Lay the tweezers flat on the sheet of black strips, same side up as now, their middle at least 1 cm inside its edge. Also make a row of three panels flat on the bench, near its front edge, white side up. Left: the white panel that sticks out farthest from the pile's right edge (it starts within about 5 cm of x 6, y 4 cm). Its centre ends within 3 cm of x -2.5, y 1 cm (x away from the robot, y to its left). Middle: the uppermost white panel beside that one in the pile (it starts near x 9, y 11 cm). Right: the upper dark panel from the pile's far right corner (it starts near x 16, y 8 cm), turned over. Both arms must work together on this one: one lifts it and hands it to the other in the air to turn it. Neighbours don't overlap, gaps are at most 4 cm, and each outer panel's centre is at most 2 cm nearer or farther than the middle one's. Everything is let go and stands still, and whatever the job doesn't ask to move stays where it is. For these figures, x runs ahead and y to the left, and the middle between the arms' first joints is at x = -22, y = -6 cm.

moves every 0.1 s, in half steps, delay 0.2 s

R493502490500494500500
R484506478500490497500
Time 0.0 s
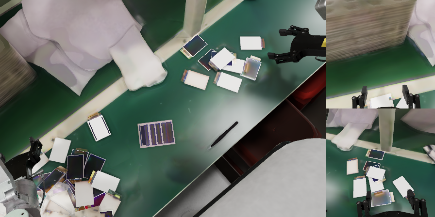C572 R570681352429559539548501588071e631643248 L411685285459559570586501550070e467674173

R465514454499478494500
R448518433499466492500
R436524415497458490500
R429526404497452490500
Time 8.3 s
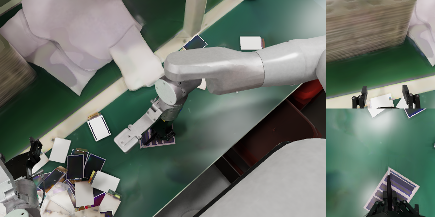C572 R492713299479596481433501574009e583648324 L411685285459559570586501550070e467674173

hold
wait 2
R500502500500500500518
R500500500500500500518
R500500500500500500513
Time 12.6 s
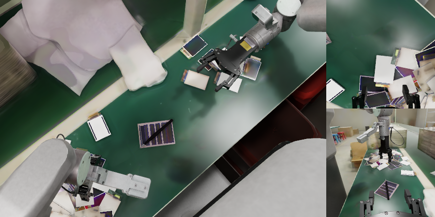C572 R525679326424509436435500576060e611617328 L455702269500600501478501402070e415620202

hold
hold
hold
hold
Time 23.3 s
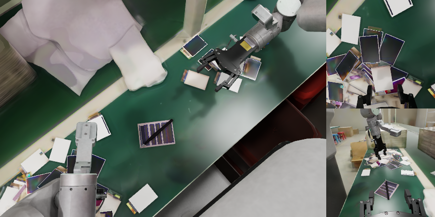C572 R525679326424509436435500576060e611617328 L450700260481598509598519502050e415599203

L498504496502496501500
L498510493502494501500
L498522483501490498500
L496530475501484498500
L496532475501486498500
L498532479500490500500
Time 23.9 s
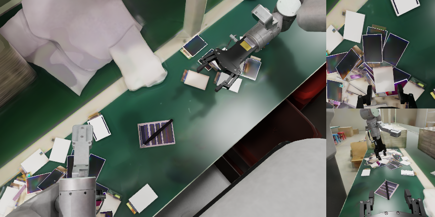C572 R525679326424509436435500576060e611617328 L449703259479597510598520509050e415601202

L501526486
L499520492
L498514496
L500510497
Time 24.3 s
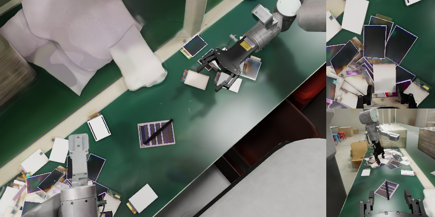C572 R525679326424509436435500576060e611617328 L448708255479597509597520515050e414604201

L501506498
hold
hold
hold
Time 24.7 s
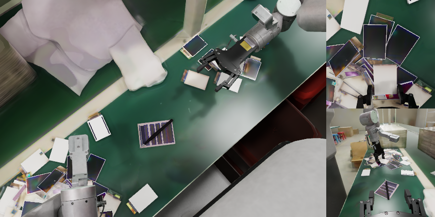C572 R525679326424509436435500576060e611617328 L448709255479597509597520515050e414605201

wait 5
L500500500500500500495
L500500500500500500495
L498500499500500500494
L498500499500500500494
L498500499500500500494
L498500499500500500494
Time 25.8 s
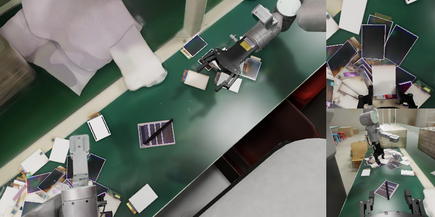C572 R525679326424509436435500576060e611617328 L448709255479597509597519515044e414605201

L498500499500500500495
L498500499500500500495
L498498506500500500507
L498494513
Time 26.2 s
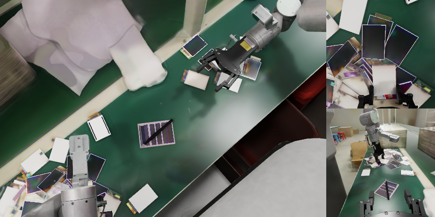C572 R525679326424509436435500576060e611617328 L448709255479597510597519515043e414605201

L496486515
L497480518
L497470520
L499462522
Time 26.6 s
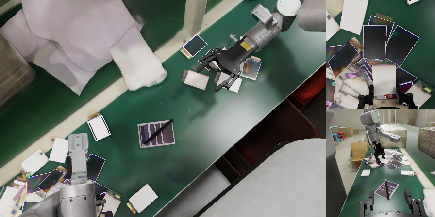C572 R525679326424509436435500576060e611617328 L448708256479598508597519515043e414604201

L499464522
L500470520
L502482514
L503490510
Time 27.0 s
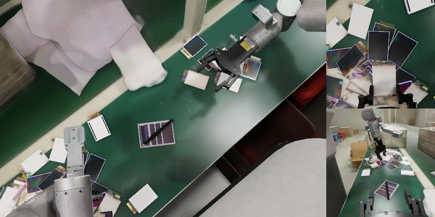C572 R525679326424509436435500576060e611617328 L447703258479597508597519516043e414601201

L504496505
L504496505
L504496505
L504496505
L504496505
L502496504
hold
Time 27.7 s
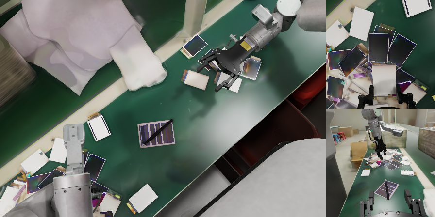C572 R525679326424509436435500576060e611617328 L447702259479597509597519515043e415601201

hold
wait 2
L507502500500504500500
L513502502500508497500
L529504504498518496500
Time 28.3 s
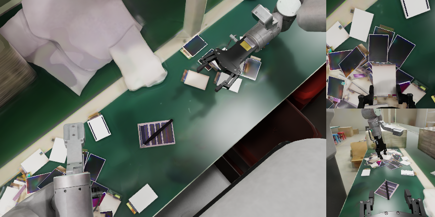C572 R525679326424509436435500576060e611617328 L447701260479597509597519515043e415600202

L542506507498524496500
L558508506498532493500
L564508508499536492500
L567508508499536492500
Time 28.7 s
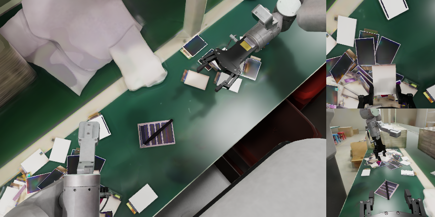C572 R525679326424509436435500576060e611617328 L454702261483598511599517501043e415601205

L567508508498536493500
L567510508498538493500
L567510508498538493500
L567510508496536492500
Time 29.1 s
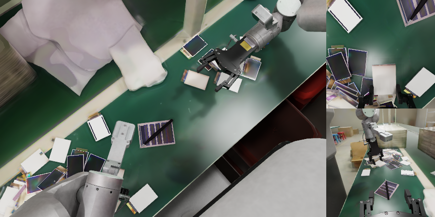C572 R525679326424509436435500576060e611617328 L467703264492599514596512474042e416602213

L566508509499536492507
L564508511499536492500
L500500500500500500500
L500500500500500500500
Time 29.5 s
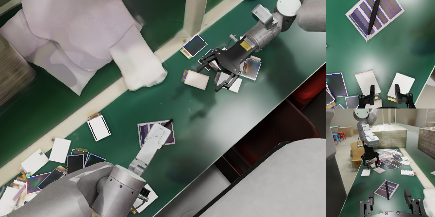C572 R525679326424509436435500576060e611617328 L481704265501599514586506449039e419604220

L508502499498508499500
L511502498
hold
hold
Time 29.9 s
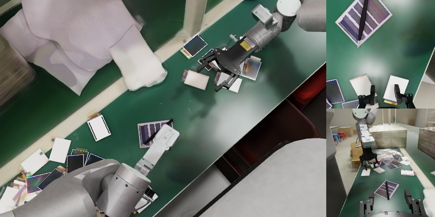C572 R525679326424509436435500576060e611617328 L483704265503599514584505445038e419605222

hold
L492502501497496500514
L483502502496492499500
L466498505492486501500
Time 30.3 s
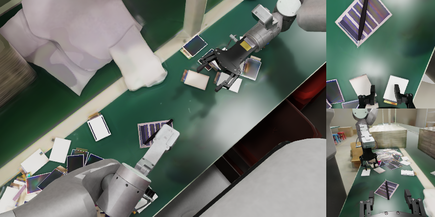C572 R525679326424509436435500576060e611617328 L483704265503599513584505446040e419605222

L451496506489478502495
L444496511489476502500
L444498508488476503504e502468497
L458498506490482503507e505468504
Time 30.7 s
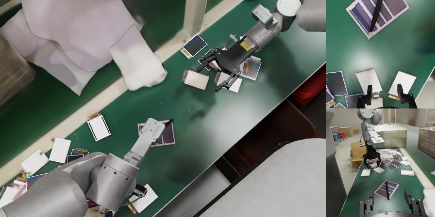C572 R525679326424509436435500576060e611617328 L475704266502600505590501457046e419602221

L468498506495490504505
L483498502
L493500500
hold
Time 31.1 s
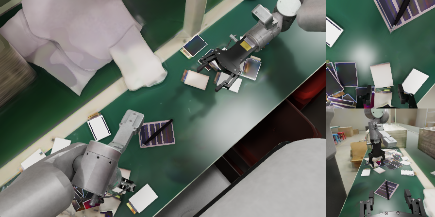C572 R525679326424509436435500576060e611617328 L469704267500600500594500465052e419599221

hold
L498506503500496500500
L500510507500492500500
L502520511500486500500
L503530512500482500500
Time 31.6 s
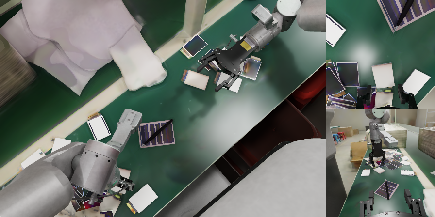C572 R525679326424509436435500576060e611617328 L469704267500600500594500467052e420599221

L502532511497486500500e509514524
L501532508497490500500e509516522
L499526504500494500500
L501520496
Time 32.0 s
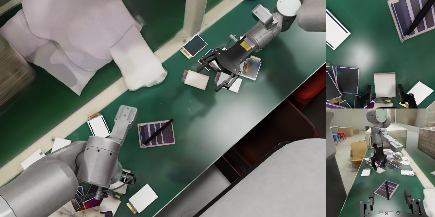C572 R525679326424509436435500576060e611617328 L469709270500600500597500477052e421601224

L501514496
L501510498
L501506498
hold
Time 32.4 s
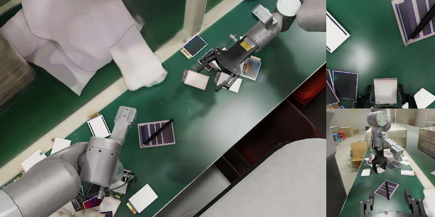C572 R525679326424509436435500576060e611617328 L469713271500600500598500479052e421604226

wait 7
L500500500500500500495
L500500500500500500495
L498500499500500500494
L498500499499500502494
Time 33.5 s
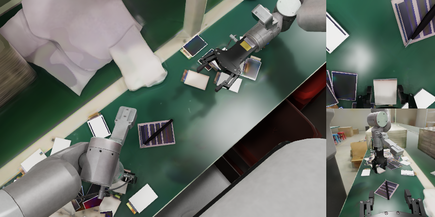C572 R525679326424509436435500576060e611617328 L469713270500600500598500479050e421604226

L498500499499500502494
L498502499500500500494
L497502500500500500494
L496500499500498500494
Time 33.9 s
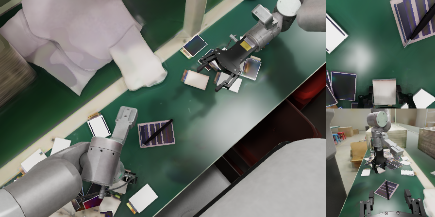C572 R525679326424509436435500576060e611617328 L470713270500600500598500479044e421604226

L496500499499498502495
L498500499499500502495
L500498510500500500507
L501496518
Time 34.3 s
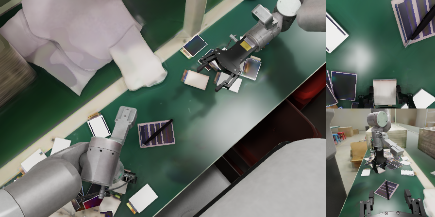C572 R525679326424509436435500576060e611617328 L470713270500600500598500480043e421604226

L501492518
L503488512
L502478514
L501470518
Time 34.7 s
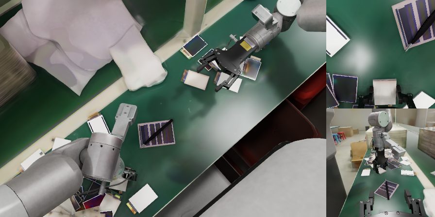C572 R525679326424509436435500576060e611617328 L470713272501600499598499480043e422603228

L500466523
L502466521
L500472517
L499480514
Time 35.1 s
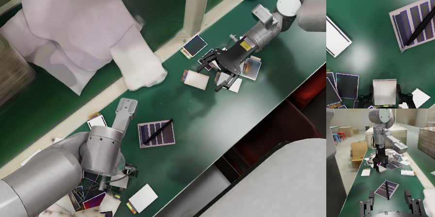C572 R525679326424509436435500576060e611617328 L471708274501600499598499480043e423601228

L498488509
L500492507
L499494504
L499494504
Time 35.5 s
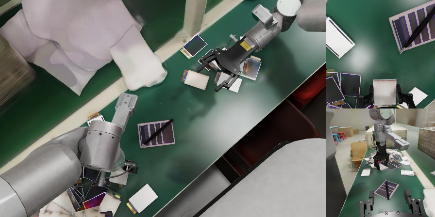C572 R525679326424509436435500576060e611617328 L471706276500600499598499480043e423599229

L499494504
L499494504
L500496503
hold
hold
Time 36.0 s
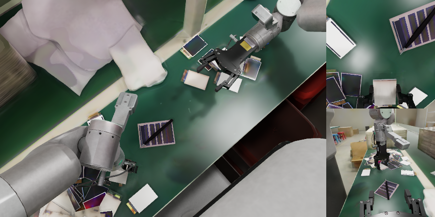C572 R525679326424509436435500576060e611617328 L471705276500600500598500480043e423599229

hold
L510500500500506500500
L520500497500512500500
L542502494500524500500
L560506490500534500500
L581508485498542499500
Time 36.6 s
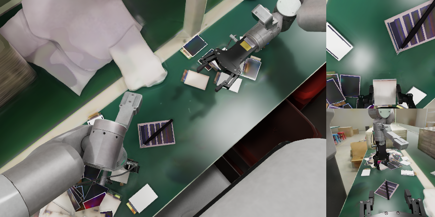C572 R525679326424509436435500576060e611617328 L473705276499600500596501474043e424599231

L589508484498546499500
L591508485498548499500
L589508484498548499500e551500558
L575510486498540499500e549498552
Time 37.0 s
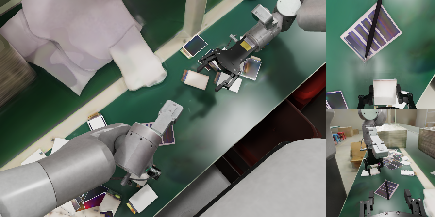C572 R525679326424509436435500576060e611617328 L488706275499600501584501446043e430601239

L556512489500532500500
L533520492498518499500
L520524493498508499500
L508524496e513506512
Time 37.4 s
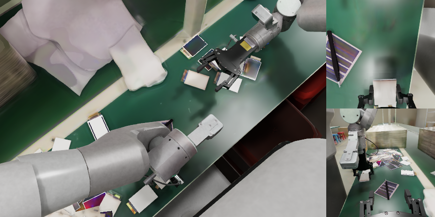C572 R525679326424509436435500576060e611617328 L501707273500600501567501426043e438602248

L504522495e512502511
L497516498
L497512500
L501508498
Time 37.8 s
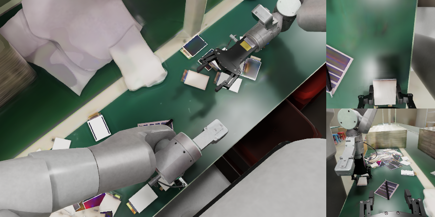C572 R525679326424509436435500576060e611617328 L503711272500600501565500424043e440604250

L501504498
hold
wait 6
L500500500500500500514
L500500500500500500507
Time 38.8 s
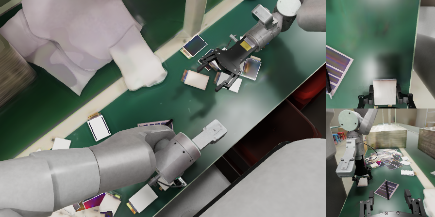C572 R525679326424509436435500576060e611617328 L503712272500600500565500424043e440605250

hold
hold
hold
hold
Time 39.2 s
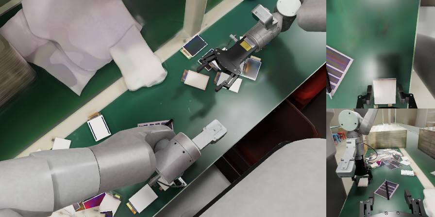C572 R525679326424509436435500576060e611617328 L503712272500600500565500424051e440604250

L500492500
L500482500
L486466502500496500500
L471456506500490500500
L439460512502478501500
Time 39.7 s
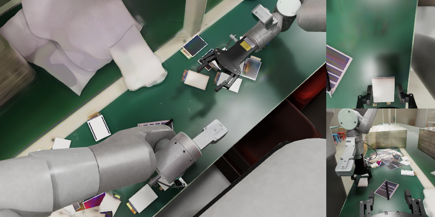C572 R525679326424509436435500576060e611617328 L503711272500600499566499425051e440603249

L415468514502470501500
L389480515502462501500e450458433
L379490512502456501500e453462430
L369492515502454504500
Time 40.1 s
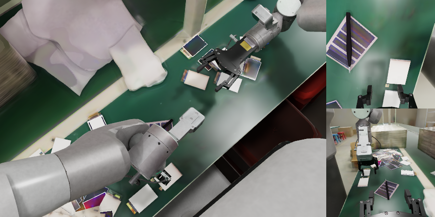C572 R525679326424509436435500576060e611617328 L490704273501600499578499437051e432597241

L372492514502454501500
L372492514502454501500
L370492513502454501500
L386492512502458501500
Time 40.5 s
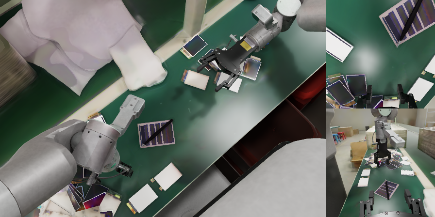C572 R525679326424509436435500576060e611617328 L465703276500600500593500464051e424592227

L400494510502462501500
L430496507502474501500
L452496504502484501500
L479496502500492500500
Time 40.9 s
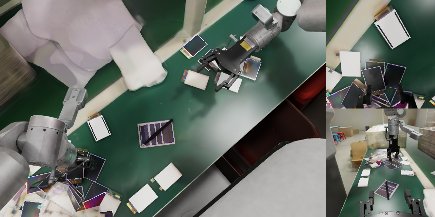C572 R525679326424509436435500576060e611617328 L444702278499600501600501491051e420592218

L492496501
L497496500
L497496500
hold
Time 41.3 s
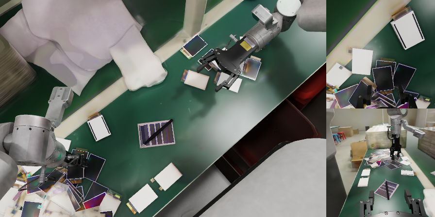C572 R525679326424509436435500576060e611617328 L440702278499600501600501497051e419592217

L498504503499498502500
L498510506497494500500
L498524509496490499500
L497534510493486500500
L498538509494486501500
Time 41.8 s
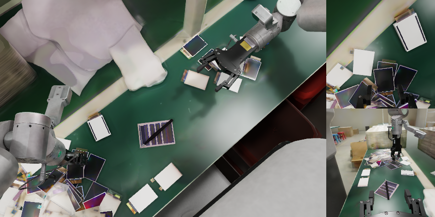C572 R525679326424509436435500576060e611617328 L439703279499600499600501500051e420593219

L498536506496490502500
L500528500496496499500e497534508
L501520498e494532498
L504514501
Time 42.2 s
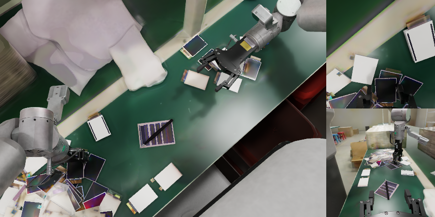C572 R525679326424509436435500576060e611617328 L439709281499600496600502508051e421596224

L502508501
hold
hold
hold
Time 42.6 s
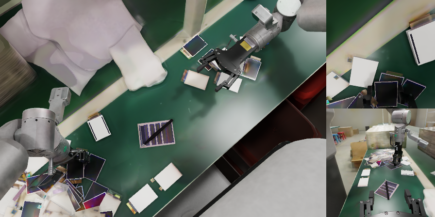C572 R525679326424509436435500576060e611617328 L439712281499600495600501508051e420600224

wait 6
L501500498500498500495
L501500498500498500495
L498500499499500502494
L498500499499500502494
L498500499500500500494
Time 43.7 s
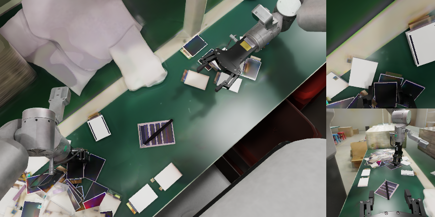C572 R525679326424509436435500576060e611617328 L439712281500600495600501509046e420600224

L498500499500500500494
L498500499500500500494
L498500499502500501495
L500500500500500500507
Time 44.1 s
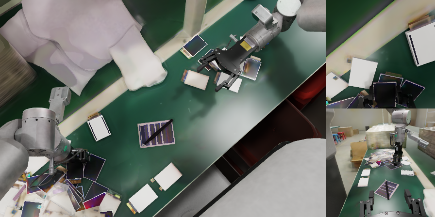C572 R525679326424509436435500576060e611617328 L439712281500600495600501509043e420600224

L502496504
L504494511
L506488512
L503482512
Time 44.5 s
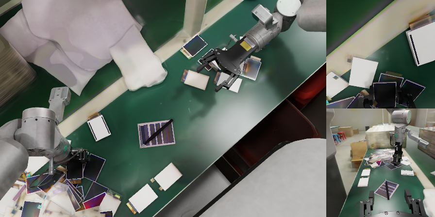C572 R525679326424509436435500576060e611617328 L439712281500600494600501509043e421600224

L504470515
L504462518
L504466518
L504474515
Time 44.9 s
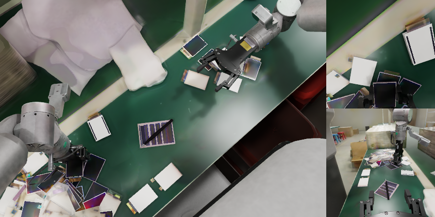C572 R525679326424509436435500576060e611617328 L439708282500600494600501509043e421598225

L503486510
L502492507
L504496505
L504496505
